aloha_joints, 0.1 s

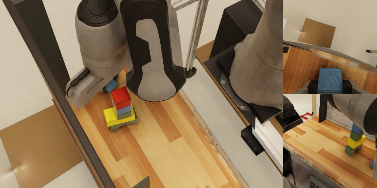R joints -25 25 -4 -162 -2 188 91, 296 -167 19, 1 -3 -100, -95 -30 0, 29. Camera 432 216 851, -20 -35 -91, -87 50 0
[-0.444, 0.436, -0.064, -2.819, -0.042, 3.277, 1.593, 0.38]

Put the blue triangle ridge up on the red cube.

[-0.440, 0.431, -0.065, -2.823, -0.041, 3.272, 1.595, 0.33]
